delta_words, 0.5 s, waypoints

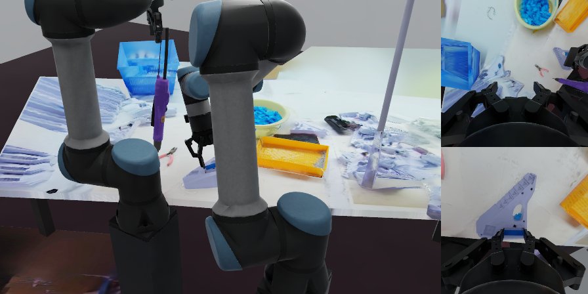R -27 723 1102, 24 92 -32, 96 -16 24, 47. L -226 426 1438, 0 100 1, 34 1 -94, 85. Camera 794, 0 52 85, 100 0 0

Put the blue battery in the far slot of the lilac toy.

R right 1 down 7 cw 1 tipleft 3 close 40 L right 0 tipaway 0
